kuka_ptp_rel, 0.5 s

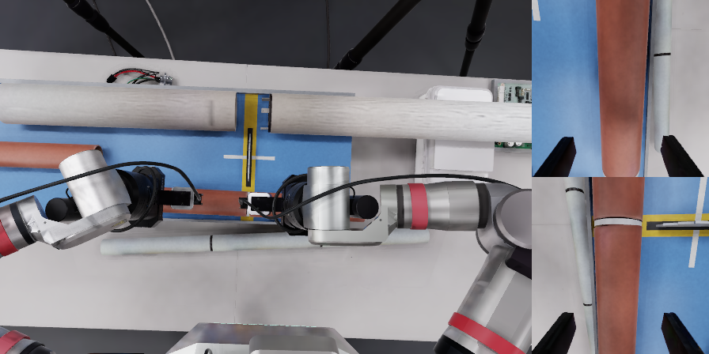R joints -89 -54 86 -122 104 -64 92, 240 -57 228, -8 15 -99, 100 1 -8, 77. L joints -58 83 -63 -126 -102 -63 -59, 242 232 225, -8 -16 -98, -100 -1 9, 77. Camera 309 23 1095, -1 -2 -100, 5 -100 2

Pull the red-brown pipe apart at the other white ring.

R: PTP_REL {A1 0.23, A2 -0.86, A3 0.10, A4 -0.42, A5 0.02, A6 0.24, A7 -0.46}
R: GRIP(78.2)
L: PTP_REL {A1 -0.33, A2 -0.89, A3 -0.13, A4 -0.82, A5 -0.91, A6 -0.64, A7 -1.79}
L: GRIP(78.4)
